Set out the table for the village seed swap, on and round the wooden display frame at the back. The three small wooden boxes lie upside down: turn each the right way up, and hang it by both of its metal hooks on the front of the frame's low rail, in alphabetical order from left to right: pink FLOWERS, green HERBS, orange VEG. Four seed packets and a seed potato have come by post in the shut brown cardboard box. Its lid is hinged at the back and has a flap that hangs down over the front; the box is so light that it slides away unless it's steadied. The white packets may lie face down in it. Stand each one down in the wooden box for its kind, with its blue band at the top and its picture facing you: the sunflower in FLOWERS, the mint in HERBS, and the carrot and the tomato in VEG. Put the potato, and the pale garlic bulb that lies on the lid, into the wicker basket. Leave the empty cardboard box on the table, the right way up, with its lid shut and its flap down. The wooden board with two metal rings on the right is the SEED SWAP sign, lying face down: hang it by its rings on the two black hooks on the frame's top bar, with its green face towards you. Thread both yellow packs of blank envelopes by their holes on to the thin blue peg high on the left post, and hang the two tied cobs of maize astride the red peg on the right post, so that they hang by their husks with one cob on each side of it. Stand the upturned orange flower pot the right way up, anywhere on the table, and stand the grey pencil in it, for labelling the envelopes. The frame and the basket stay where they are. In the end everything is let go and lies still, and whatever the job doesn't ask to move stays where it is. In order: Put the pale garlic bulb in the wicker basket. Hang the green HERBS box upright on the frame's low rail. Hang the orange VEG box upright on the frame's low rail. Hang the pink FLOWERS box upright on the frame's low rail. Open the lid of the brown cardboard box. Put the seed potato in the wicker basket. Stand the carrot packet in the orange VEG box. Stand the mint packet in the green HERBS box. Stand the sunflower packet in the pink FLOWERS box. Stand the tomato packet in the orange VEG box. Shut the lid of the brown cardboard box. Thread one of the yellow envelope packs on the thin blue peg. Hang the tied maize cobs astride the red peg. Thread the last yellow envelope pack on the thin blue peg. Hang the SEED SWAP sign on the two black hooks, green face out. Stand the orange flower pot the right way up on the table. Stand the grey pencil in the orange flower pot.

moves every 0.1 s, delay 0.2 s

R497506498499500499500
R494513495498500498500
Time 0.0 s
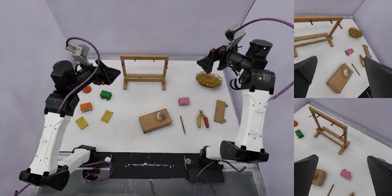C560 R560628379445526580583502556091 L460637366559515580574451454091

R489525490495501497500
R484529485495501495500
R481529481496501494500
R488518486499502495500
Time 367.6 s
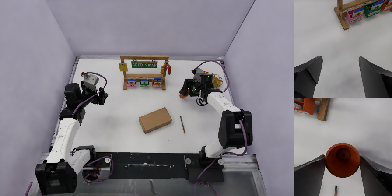C560 R558717391468567567595524521060 L435691372538539584591498459071

R523520502501500487490 L498508499496500500500
R516520500500499492490 L498508499496500500500
R512521497500500495490 L499508499496500499500
R509522496499500497490 L499507500496500499500
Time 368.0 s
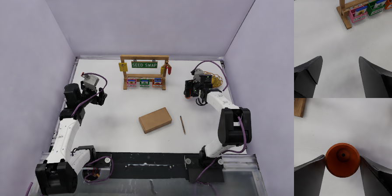C560 R565721393480570569597505522060 L434691372537540584591501459071

R508520495 L500506500497500499500
R507518496 L501504500
R507518496
R506518495
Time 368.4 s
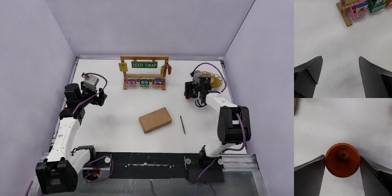C560 R566725393482570569597502522060 L433694372536542583592500460071

R506516495 L501498501
R506513494 L501498501
R506510495 L501498501
R506509494 L501498500
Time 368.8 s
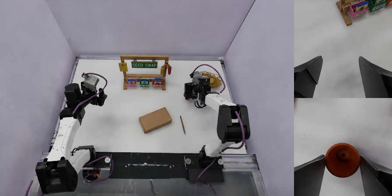C560 R566728394482570570597502523060 L433694372536543583592500460071

R506510493 L501497500
R506510493497500499490 L501498500
R505509493497500500490 L501498500
R503506496 L500498501
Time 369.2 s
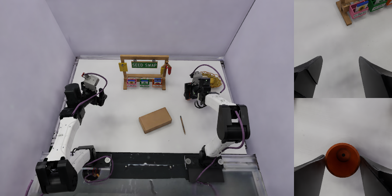C560 R567728394483569570597502522060 L433694372537543583592499460071

R501503497 L500498501
R500502498 L500498501
R499501498 L500498501
R498501498 L500498501
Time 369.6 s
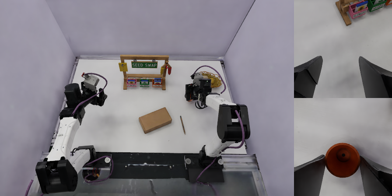C560 R569730393484571569598501522060 L433694372537543582591499460071

R499501498 L500498501
R499501498 L500498501
R499501498
R499501498 L500498501
R499501498 L500498501
R499501498 L500498501
R499501499 L500498501
R499501499
R499501499
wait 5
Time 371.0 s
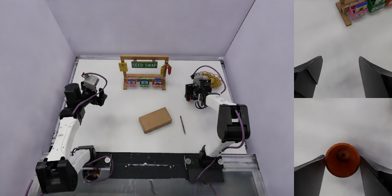C560 R568730393483571569598502522060 L433693372537542583591499460071

hold
R500500499499500500520
R500500499499500500520
R500500499500500500517
R500498502
R501490500
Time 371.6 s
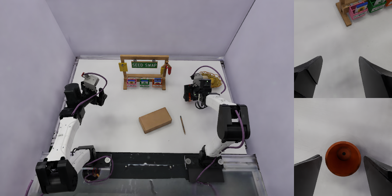C560 R568731392483572568597502522078 L433693372537542583591499460071

R501482499
R501468492501500499500
R502453487500500499500
R497455479496501498493
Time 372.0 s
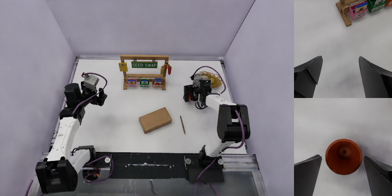C560 R568731390483573566597503522078 L433693372537542583591499460071

R491464474491502497493
R486484465484503495487
R482500458478504494491
R487501466483505494494
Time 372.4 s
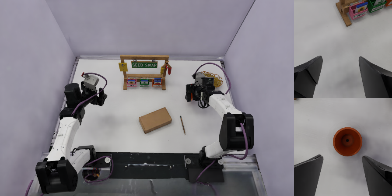C560 R567722384483577562597503522071 L433693372537542583591499460071

R489500468483507494491
R489500468483508493492
R490497476486507494494
R489500474485506494491
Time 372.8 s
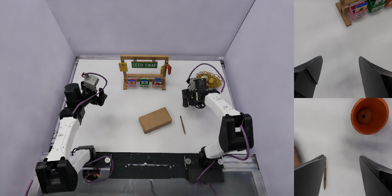C560 R562725371487589544598504521059 L433693372537542583591499460071

R492503474485506494492
R491503474485506494494
R493499482490505495500
R495497486492505495493
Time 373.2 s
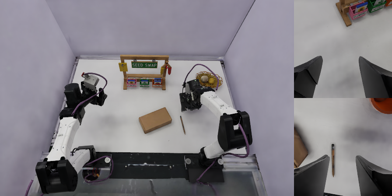C560 R558727362491595529598504518048 L433693372537542583591499460071

R496496489494505495493
R495496491494504495495
R495497492495503495500
R496496494496503495500
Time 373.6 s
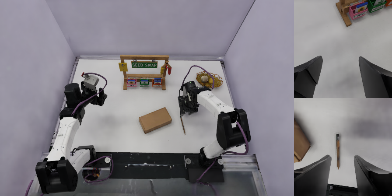C560 R555729356494598519599504515042 L433693372537542583591499460071

R497495495497503496500
R498495498498503496500
R498495498498502496500
R497495498498502496500
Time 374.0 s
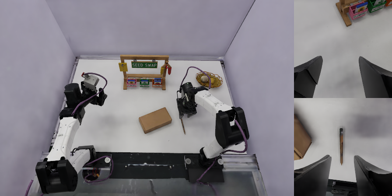C560 R554730353495599513599503514042 L433693372537542583591499460071

R497494499499501496500
R498494502500502496500
R499493504501502497500
R500493505501501497500
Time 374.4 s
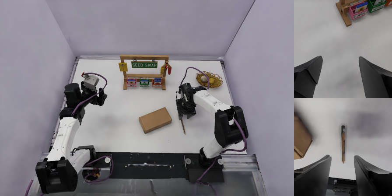C560 R553730351496599510599503513042 L433693372537542583591499460071

R500493505502501497500
R500493505502501497500
R500494504502501497500
R501496502
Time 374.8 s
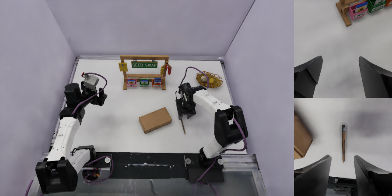C560 R553730352497599509599502512042 L433693372537542583591499460071

R502499500
R501500500
hold
hold
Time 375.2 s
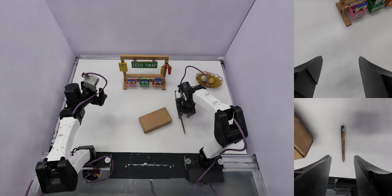C560 R553729352499599511599500512042 L433693372537542583591499460071

hold
R499505498500499501500
R499510496500498501500
R499518495
R499525495
R500527495
R499525497
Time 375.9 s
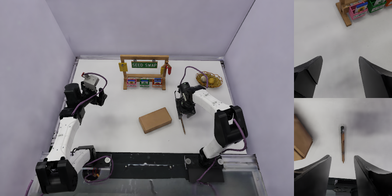C560 R553730352499599511599499512042 L433693372537542583591499460071

R499522499
R499519499
R499518499
R500518497
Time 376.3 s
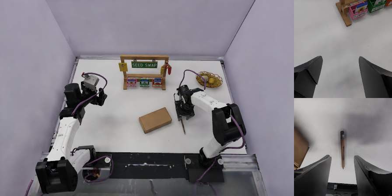C560 R553735352500599510599499512042 L433693372537542583591499460071

R500515497
R501514496
R501513496
R501512495
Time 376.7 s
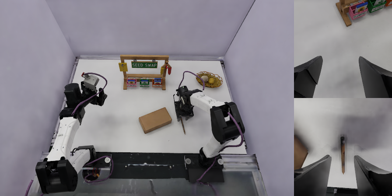C560 R553738353499599511599499512042 L433693372537542583591499460071

R501511494
R501509494
R501508494
R501508493
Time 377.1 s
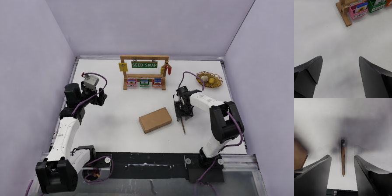C560 R552739353499599512599499512042 L433693372537542583591499460071

R502508493
R501507494
R500504497
hold
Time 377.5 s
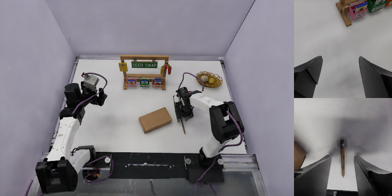C560 R553741352499599511599499512042 L433693372537542583591499460071

hold
hold
hold
hold
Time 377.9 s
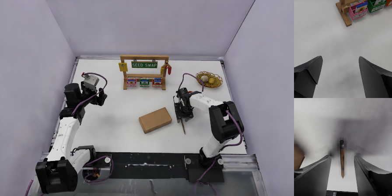C560 R553741352499599511599499512042 L433693372537542583591499460071

R500500499499499500460
R500500499499499500460
R500500499500499500473
R500500499500500500494
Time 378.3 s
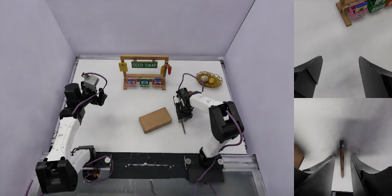C560 R553741352499599511599499513017 L433693372537542583591499460071

R500500499500500500494
R500500499500500500494
R500492499
R500485499
R503473503504500500494
R505461509510501501494
R508455519519501502494
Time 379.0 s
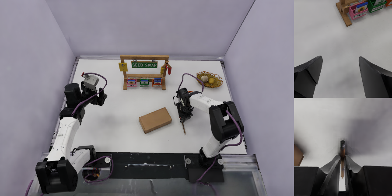C560 R553741351500600509599499514006 L433693372537542583591499460071

R511455526526502503494
R516461528528502503494
R521468529529504502494
R522471530529504501494
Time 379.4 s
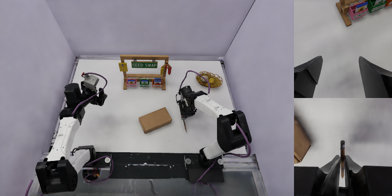C560 R554731353495597524599501515006 L433693372537542583591499460071

R520470533531504501494
R519467535532503501494
R520465537533504501494
R520463538534504501494
